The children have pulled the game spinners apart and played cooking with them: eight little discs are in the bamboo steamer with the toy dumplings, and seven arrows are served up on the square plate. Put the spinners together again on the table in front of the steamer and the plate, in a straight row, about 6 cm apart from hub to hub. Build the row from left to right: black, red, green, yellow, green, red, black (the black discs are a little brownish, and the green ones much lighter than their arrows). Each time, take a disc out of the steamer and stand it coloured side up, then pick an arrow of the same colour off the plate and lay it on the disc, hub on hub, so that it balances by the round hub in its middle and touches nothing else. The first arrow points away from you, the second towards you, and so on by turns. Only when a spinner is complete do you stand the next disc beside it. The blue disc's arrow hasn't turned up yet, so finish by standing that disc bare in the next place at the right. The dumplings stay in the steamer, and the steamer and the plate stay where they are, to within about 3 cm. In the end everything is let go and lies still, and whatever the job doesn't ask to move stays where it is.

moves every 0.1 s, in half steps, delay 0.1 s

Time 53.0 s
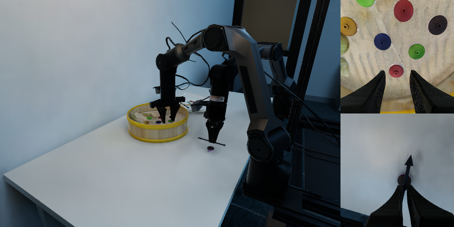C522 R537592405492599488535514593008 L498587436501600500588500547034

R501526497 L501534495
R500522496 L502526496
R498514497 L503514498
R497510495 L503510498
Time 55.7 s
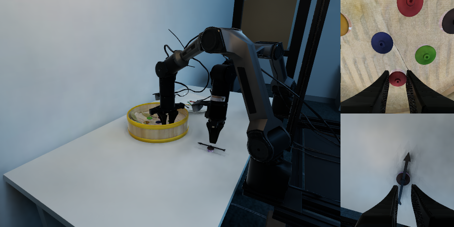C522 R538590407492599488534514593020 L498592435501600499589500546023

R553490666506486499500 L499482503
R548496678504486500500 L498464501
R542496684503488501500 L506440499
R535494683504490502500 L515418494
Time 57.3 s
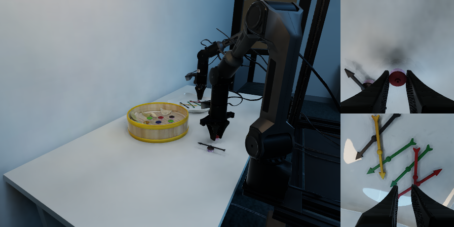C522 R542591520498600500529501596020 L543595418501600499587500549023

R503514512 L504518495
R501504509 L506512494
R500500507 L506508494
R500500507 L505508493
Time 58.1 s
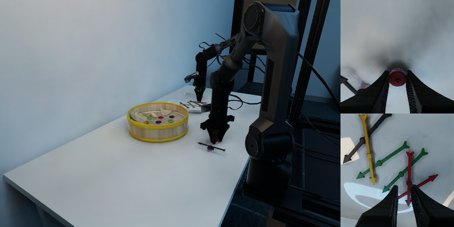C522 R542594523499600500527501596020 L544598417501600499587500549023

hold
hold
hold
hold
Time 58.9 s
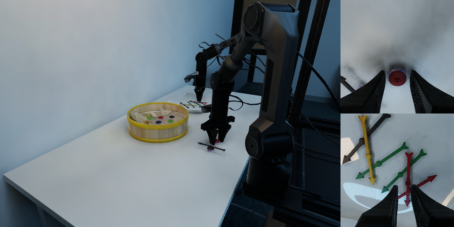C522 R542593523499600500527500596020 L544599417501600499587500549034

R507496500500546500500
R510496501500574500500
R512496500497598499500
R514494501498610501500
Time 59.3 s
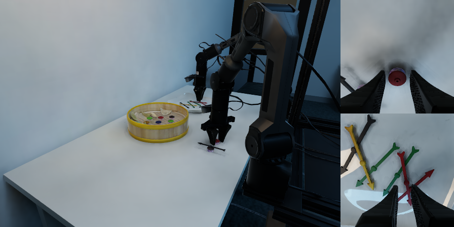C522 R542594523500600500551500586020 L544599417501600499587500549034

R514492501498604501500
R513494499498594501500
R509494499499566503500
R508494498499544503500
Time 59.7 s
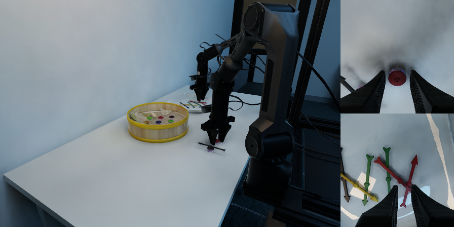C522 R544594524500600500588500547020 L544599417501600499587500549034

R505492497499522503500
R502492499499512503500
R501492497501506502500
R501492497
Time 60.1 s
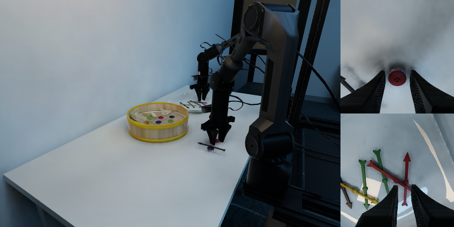C522 R545594524501600500593499536020 L544599417501600499587500549034

R501492497
R498492497
R500494496
R501498497
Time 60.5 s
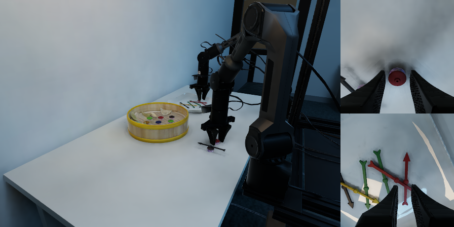C522 R545593524500600500594500535020 L544599417501600499587500549034

hold
hold
hold
R502508499
R503516501
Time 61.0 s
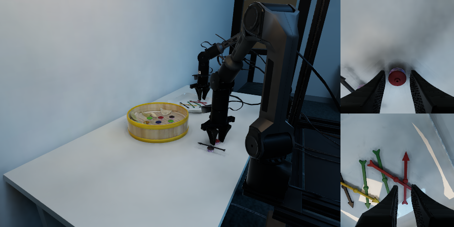C522 R545593524500600500594500534020 L544599417501600499587500549034

R503524501500502500500
R501528502
R501526502
R501524502
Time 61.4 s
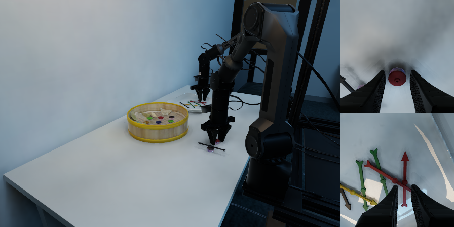C522 R546595524499600501594500533020 L544599417501600499587500549034

R500518500
R500514500
R501512502
R501512502
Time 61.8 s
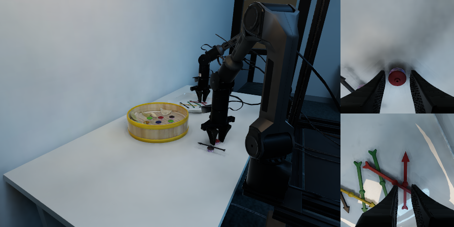C522 R546596524499600501594500533020 L544599417501600499587500549034

R502512499
R500510500
R500508500
R501508502
R500492500 L500482500
R500476500 L500466500
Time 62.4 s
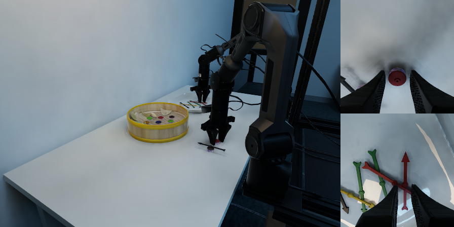C522 R546596524500600500594500533020 L544599417501600499587500549034

R500464500500490500500 L494434506
R500452500500482500500 L486408508
R498456501500452500500 L449402532
R494460501501428502500 L414406550
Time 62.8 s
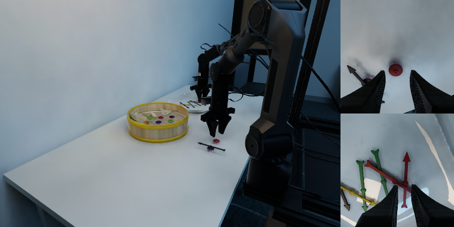C522 R545595524500600500592500539020 L543589420502600499587499550034

R490468503501404502500 L376428573502504503500
R489474504503392501500 L354450583498508504500
R488480503503398501500 L349484586497514502500
R491490501502408499500 L351506582497520502500
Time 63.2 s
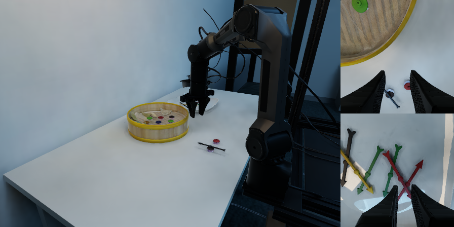C522 R543592525499600501562500579020 L523577434501600502587498549034

R496496500499434498500 L380530563497520502500
R498496501499456498500 L407542547497516502500
R500490500500478500500 L447536524497510502500
R499486498500490500500 L473524509497506502500
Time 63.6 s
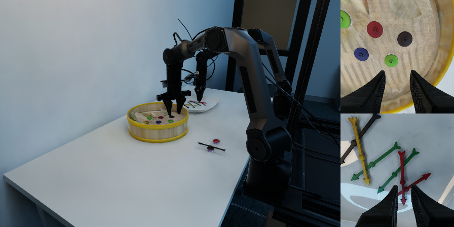C522 R542593525500600500530500595020 L504583446501600502591498542034

R499486498 L488510500
R499486498 L490500499
R499486498 L492498498
R499486498 L491496496
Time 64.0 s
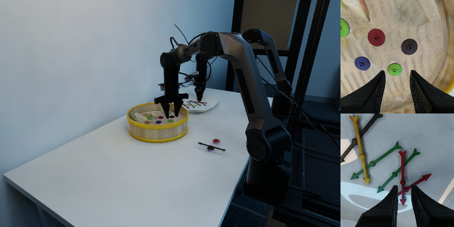C522 R542593525500600500529500596020 L502586447502600501591498541034

R500486500 L493496495
R500488500 L493498495
R500490500 L494498497
R499492498 L496498498
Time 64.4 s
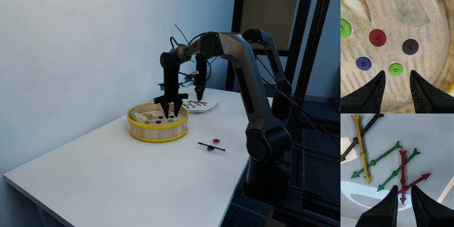C522 R543593525501600500528500596020 L502586447501600500592499540034

R499494498 L497498499
hold
hold
hold
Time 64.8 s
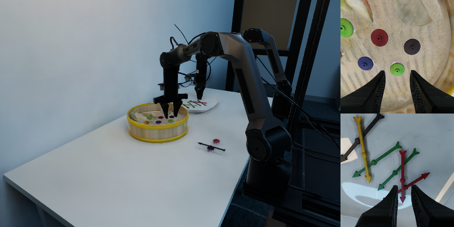C522 R542592525500600500528500596020 L501586447500600500592500540034

hold
R499510498
R498520497
R496530498
R498538497
R496536498
R499532498
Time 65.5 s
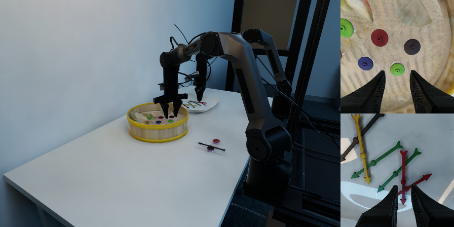C522 R542594525500600500527500596020 L501586447500600500592500540034

R498524501
R498518501
R498516501
R500514500
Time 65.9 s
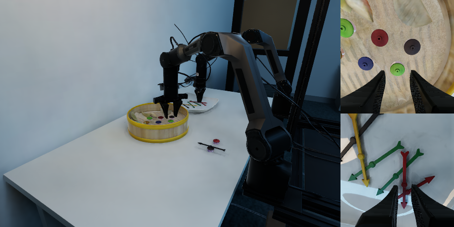C522 R542595525500600500527500596020 L501586447500600500592500540034

R498514501
R500514500
R500512500
R500508500
R500504500
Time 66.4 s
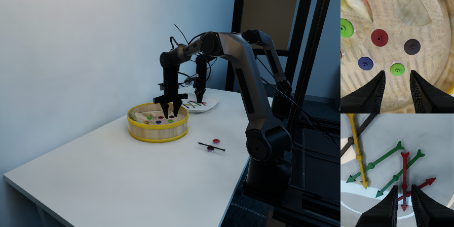C522 R542597525500600500527500596020 L501586447500600500592500540034

hold
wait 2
R500500500500500500495
R500500500500500500495
R500500500500500500492
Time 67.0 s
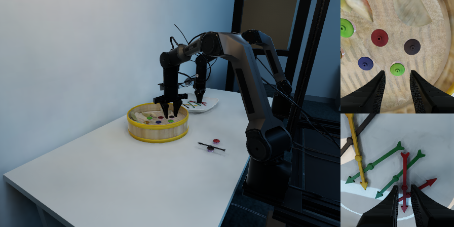C522 R542597525500600500527500596017 L501586447500600500592500540034

R500500500500500500493
R500484500500500500494
R500466500
R507448484500502500495
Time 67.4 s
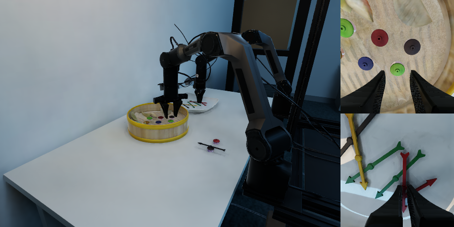C522 R542597525500600500527500596008 L501586447500600500592500540034

R510430469499502503495
R529438418499506503495
R547458375497508499506
R558480334496510498500
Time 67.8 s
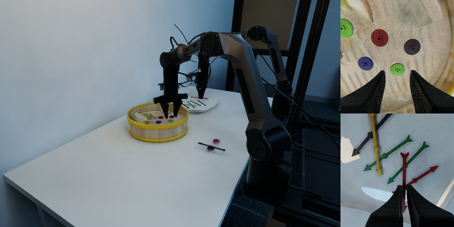C522 R546588514500600500529500596008 L501586447500600500592500540034

R556490319497510499500
R542492314499512503500
R532490312500512504500
R514490314500512504500
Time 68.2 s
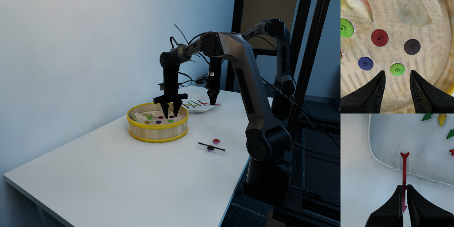C522 R554588486502600500533500594008 L501586447500600500592500540034

R505490314498512504500
R486488314498514504500
R473490312498516501500
R464498315499520498500
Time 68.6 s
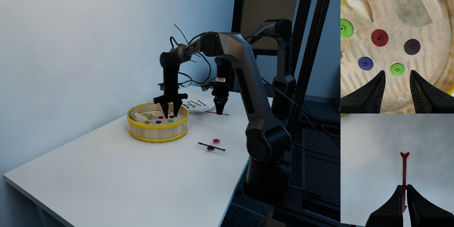C522 R554587454499600499538501593008 L501586447500600500592500540034

R460504320501522497500
R462520348501520497500
R469532375501518497500
R482530425502512496500
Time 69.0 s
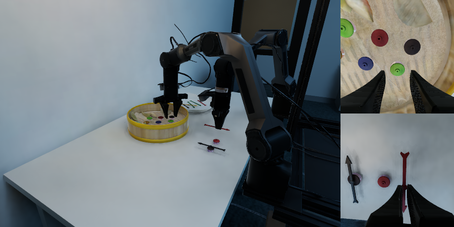C522 R546589424498600498547503588008 L501586447500600500592500540034

R490522464502510496500
R498508489502506496500
hold
R501494502
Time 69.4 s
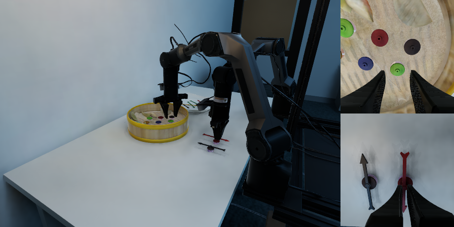C522 R544594417499600499551502586008 L501586447500600500592500540034

R502494503
R502494503
R504496502
hold
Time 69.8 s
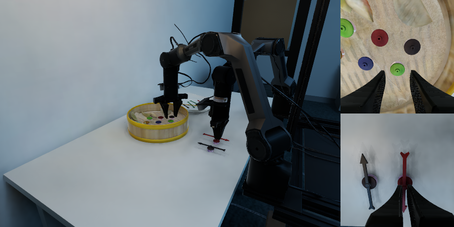C522 R544594417499600499551501586008 L501586447500600500592500540034

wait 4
R501504497 L499510498
R502508496 L499520498
R502510496 L499532498
R502512499 L501542497
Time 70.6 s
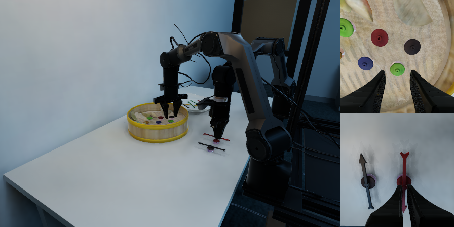C522 R545594417500600500551500586008 L501586447500600500592500540034

R502512499 L499540498
R502512499 L499532498
R502510499 L501522497
R501510497 L501516497
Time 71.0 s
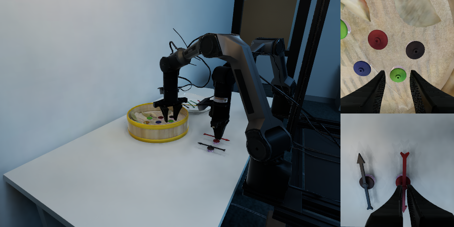C522 R545594417500600500552500586008 L501590447500600500592500540034

R499510498 L501516497
R499508498 L501514497
R499506498 L501514497
R501504497 L501512497
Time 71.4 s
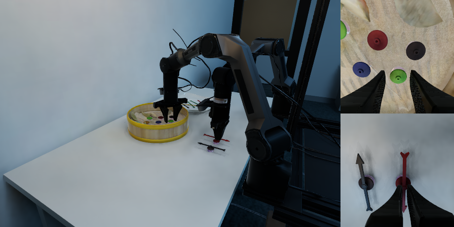C522 R545595417500600500552500586008 L501591446500600500592500540034

L501508497
hold
hold
hold
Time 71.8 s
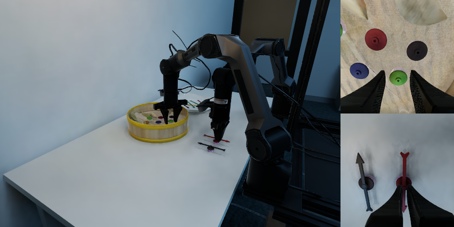C522 R545595417500600500551500586008 L501592446500600500592500540034

hold
R499500503500500500514 L500498500500500500495
R500500500500500500513 L500500500500500500495
R500500500500500500508 L500500500500500500492
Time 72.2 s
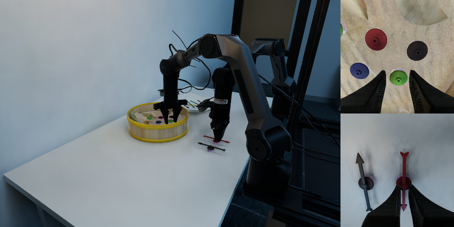C522 R545595417500600500551500586016 L501592446500600500592500540031

L500500500500500500492
L500500500500500500492
L500498500500500500495
hold
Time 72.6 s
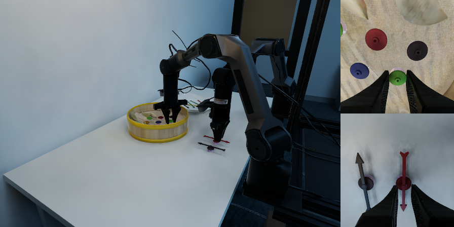C522 R545595417500600500551500586020 L501592446500600500592500540023

hold
R498484501498500501500
R498468501498500504500 L500500500500500500507
R505454516496500505500
R509442532494502506500
R523456584498506504500
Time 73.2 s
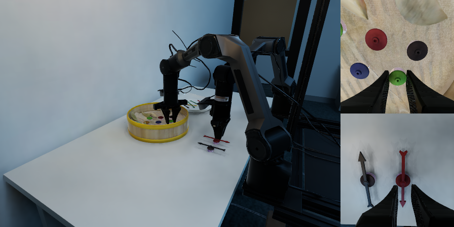C522 R546591418499600499552502586020 L501592446500600500592500540023

R532474630500512500500
R534488670501518497500 L500482500
R532492685502520496500 L500464500503502501500
R521492691500524500500 L506438499
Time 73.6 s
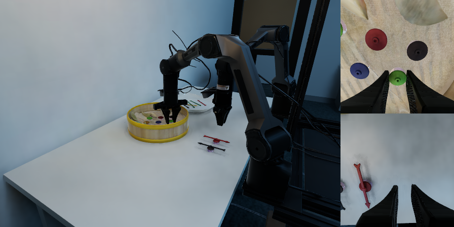C522 R552588440501600500558499581020 L501592446501600500592500540023

R513492692499526503500 L512414500
R494492691500526504500 L548416491503496501500
R481492689500526504500 L585430478
R462492689500526504500 L631466463499494498500
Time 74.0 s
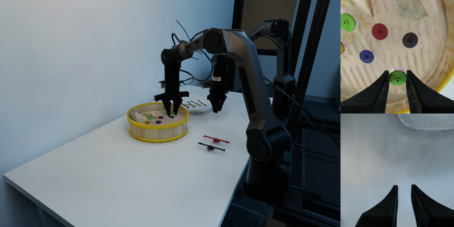C522 R553588476502600500573499568020 L506580444500600501591500540023

R452490691500526504500 L661496455
R440498683501524502500 L670532454499500498500
R438508675500522500500 L668556458503502501500
R452524639499516498500 L647572463505504501500
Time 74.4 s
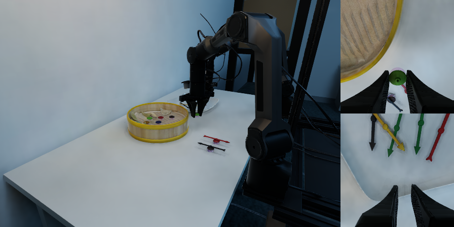C522 R544588503498600501582501557020 L530582436502600497592499540023

R461536608499512498500 L628578469505506501500
R480534560498506497500 L588566484505506501500
R491524528 L557556494505504501500
R498510508 L529536502
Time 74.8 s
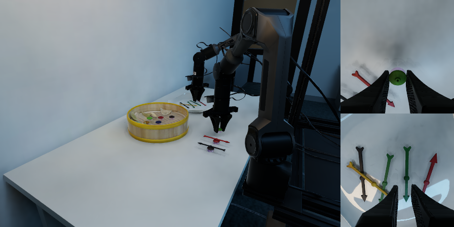C522 R537594520499600501586501550020 L550594430501600497593500536023

L513528502
R499496503 L507516500
R499496503 L505508501
R499496503 L506504499
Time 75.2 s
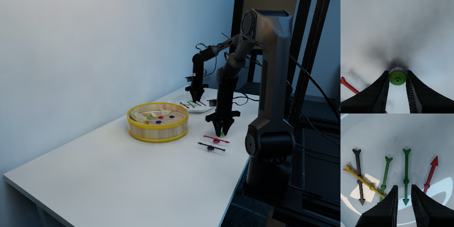C522 R537595521499600501586500550020 L551598430500600499593500536023

L506504499
L506504499
L506504499
L504504500
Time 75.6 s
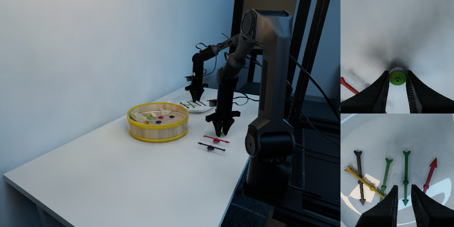C522 R537594521499600501586500551020 L551598430500600499593500536023

L503502501
L502502499
hold
hold
R501510502 L500500500500500500514
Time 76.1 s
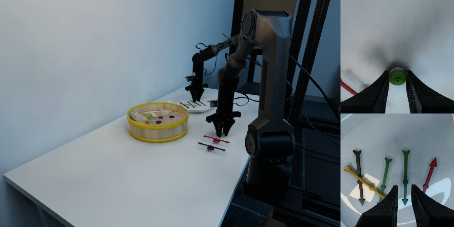C522 R537594521499600501586500551020 L552598430500600499593500536023

R501518506 L500500500500500500511
R501520506 L500500500500500500506
R502520503
R500514500
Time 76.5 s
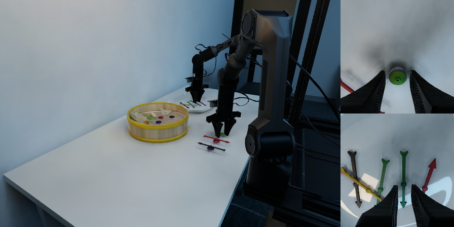C522 R538596522501600500586499551020 L552598430500600499593500536034

R498510501
R498506501
R497506499
R498504501
R498504501
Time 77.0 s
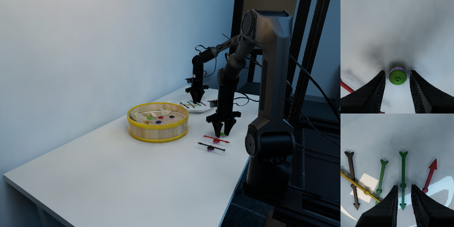C522 R538597522501600500586499551020 L552598430500600499593500536034

R498504501
hold
hold
hold
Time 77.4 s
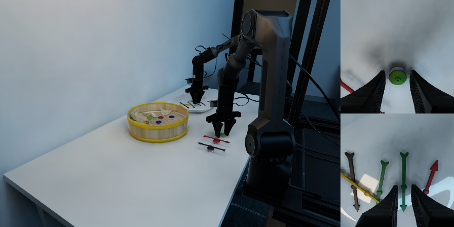C522 R538597522500600500586500551020 L552598430500600499593500536034

hold
R500500500500502500495 L500484500
R500500500500502500495 L500468500
R500500500500502500492 L492436502
R500500500500500500493 L485404506504502500500
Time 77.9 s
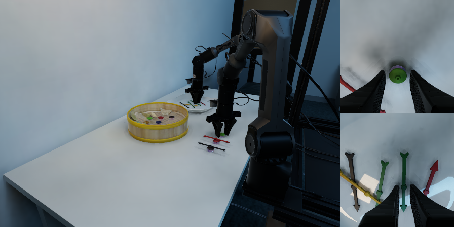C522 R538597522500600500586500551014 L552596429501600498593500536034

R500484500500500500494 L445394516509510499500
R500466500 L406400518511518498500
R502446492500492500495 L363422522515530498500
R500428484501484502495 L341440526517540497500
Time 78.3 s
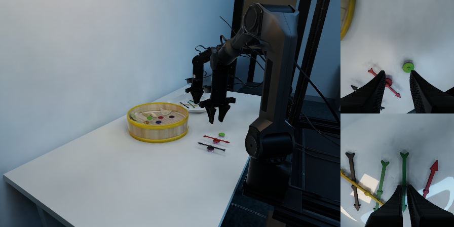C522 R538596522500600500586500551008 L542583432501600502595498531034

R504434459501454502495 L329462528520550498500
R507450433503428501506 L325480530518554499500
R511470408502402499500 L325488530520560502500
R516484396501388497500 L325490530521564504500
